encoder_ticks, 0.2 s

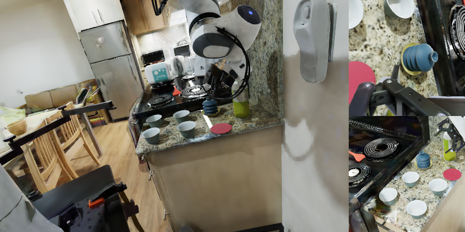R joints -18 40 30 -99 40 138 9, 681 223 165, 8 72 -69, 57 53 63, 88. Camera 229 -386 393, 36 85 -38, 85 -47 -23
1842,2508,2390,921,2508,3617,2154,88

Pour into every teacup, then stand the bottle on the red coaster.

1777,2483,2427,843,2685,3670,2234,88
